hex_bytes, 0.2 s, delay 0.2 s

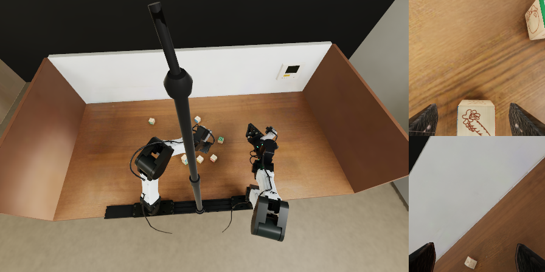R 247 769 511, -13 10 99, 63 77 1, 61. L -6 957 516, 24 86 46, 89 0 -46, 61. Camera 995, 0 86 52, 100 0 0

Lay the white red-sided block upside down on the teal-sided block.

8008008008008008006257FC7FC8058027F880D621
